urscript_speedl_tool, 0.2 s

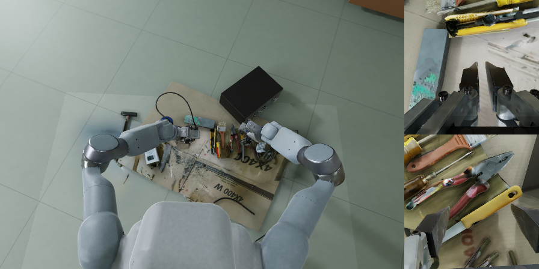R 230 1377 505, -29 91 29, 47 -13 87, 68. L 0 1381 502, 53 82 22, -2 27 -96, 9. Camera 1461, 1 94 35, 100 -1 0

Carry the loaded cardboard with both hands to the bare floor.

speedl(in_tool([-0.059, 0.019, -0.022, 0.18, 0.09, -0.70]), a=5) # right
rq_move(63) # right
speedl(in_tool([0.000, 0.000, 0.000, 0.00, 0.00, 0.00]), a=5) # left
rq_move(234) # left
